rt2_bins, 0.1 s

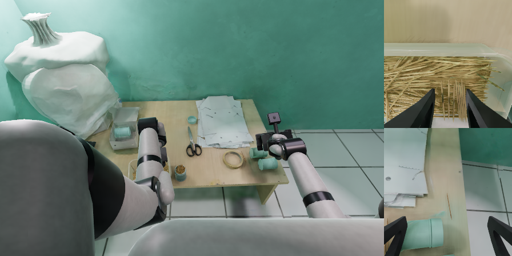R 594 -271 121, 75 -12 -65, 2 -98 20, 89. L 491 209 49, 0 0 -100, 19 -98 0, 35. Base. Camera 64 62 733, 69 0 -72, 0 -100 0

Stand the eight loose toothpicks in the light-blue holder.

0 128 128 128 128 128 128 3 128 128 128 128 128 128 171 128 128 128
